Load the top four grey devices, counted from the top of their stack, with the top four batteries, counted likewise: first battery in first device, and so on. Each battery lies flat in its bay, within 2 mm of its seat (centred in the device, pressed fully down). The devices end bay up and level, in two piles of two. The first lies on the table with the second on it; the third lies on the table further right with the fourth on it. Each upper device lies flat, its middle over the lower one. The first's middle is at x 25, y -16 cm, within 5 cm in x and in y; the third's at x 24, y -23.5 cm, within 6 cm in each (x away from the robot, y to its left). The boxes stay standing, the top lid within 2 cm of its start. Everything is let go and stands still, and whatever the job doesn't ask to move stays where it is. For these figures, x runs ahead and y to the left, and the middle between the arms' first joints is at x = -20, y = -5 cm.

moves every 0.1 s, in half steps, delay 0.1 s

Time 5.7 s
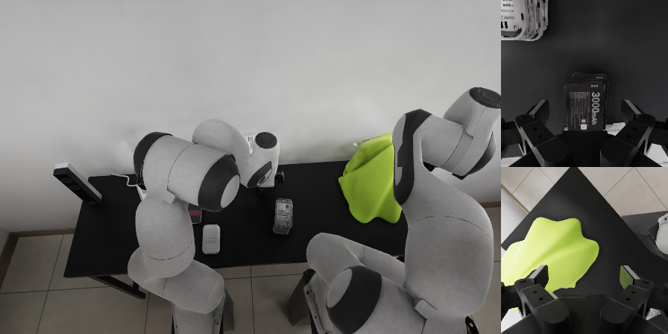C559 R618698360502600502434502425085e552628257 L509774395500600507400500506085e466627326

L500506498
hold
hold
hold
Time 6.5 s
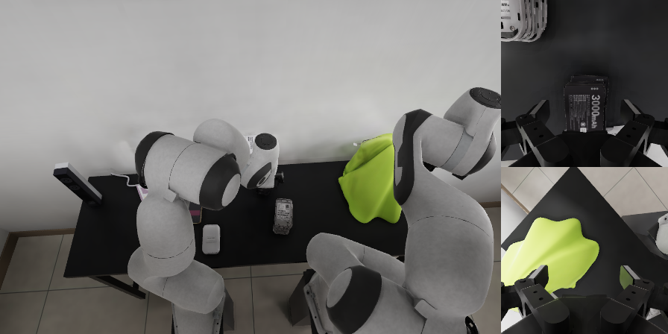C559 R618698360502600502434502425085e552628257 L509775395500600507400500505084e467628327

L500498500500500500460
L500498500500500500460
L500498500500500500460
L500498500500500500460
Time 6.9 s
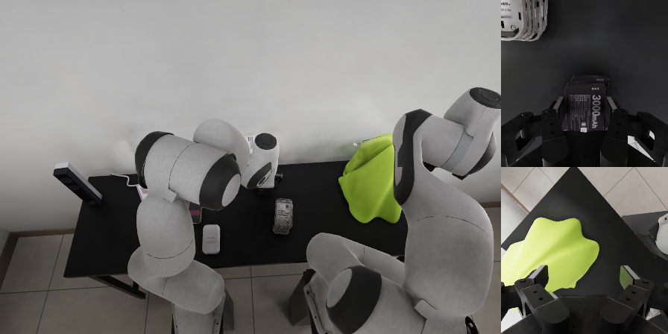C559 R618698360502600502434502425085e552628257 L509775395500600507400500505046e467628327

L500498500500500500460
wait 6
L500488498
L501476496
L500450490
L501424482498502500490
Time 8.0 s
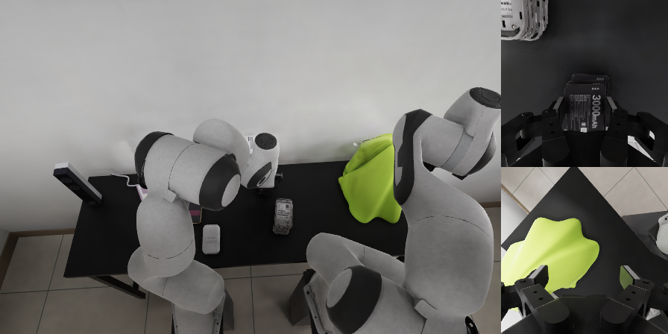C559 R618698360502600502434502425085e552628257 L509775395500600507400500505046e467628327

L509398454494502503490
L519380428492504503490
L535390389492508503490
L545408361492510503490
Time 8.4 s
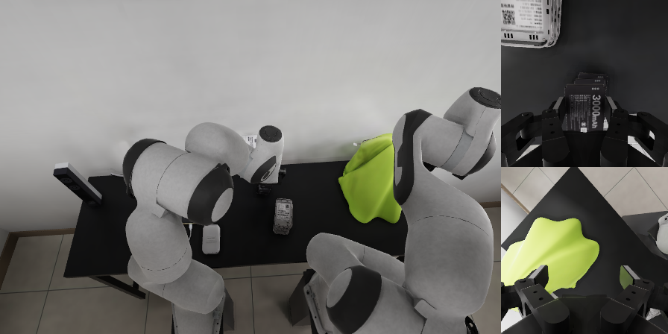C559 R618698360502600502434502425085e552628257 L511764393498600506400498504046e464623318

L552430342491510506490
L553444336491506506490
L546486353491504506490
L537524375492502503490
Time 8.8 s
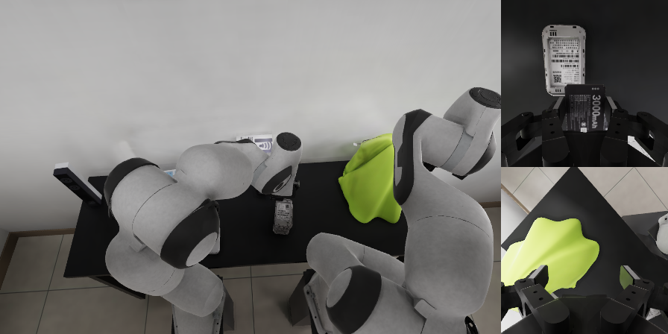C559 R618698360502600502434502425085e552628257 L520752373496600502401495509046e460618301

L517550418492502503490
L503564455494500501490
L499556482
L499546496
